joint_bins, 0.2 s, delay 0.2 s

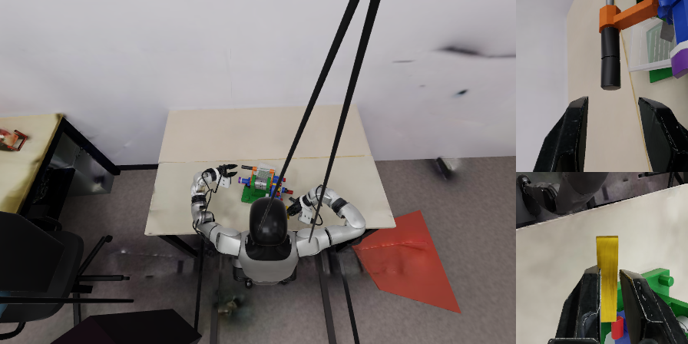R joints -50 -85 48 -19 12 -55 59, 166 -97 133, -20 60 -78, 18 80 57, 12. L joints -45 50 -4 37 -1 -53 -65, 367 151 172, 49 -80 -35, -49 8 -87, 32. Camera -179 24 1119, 49 2 -87, 1 -100 -1

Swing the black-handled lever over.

113 153 146 145 147 112 150 0 128 128 128 128 128 128 128 99
